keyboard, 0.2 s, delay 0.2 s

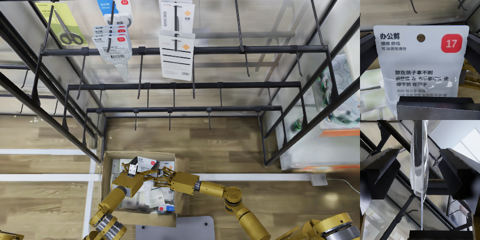R -162 1313 251, -94 20 27, -33 -71 -63, 43. L -148 1281 293, 32 71 63, 95 -20 -25, 83. Camera 1909, -1 94 35, 100 1 0

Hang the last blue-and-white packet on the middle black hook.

R> z2 L> a9 r3 w8 x12
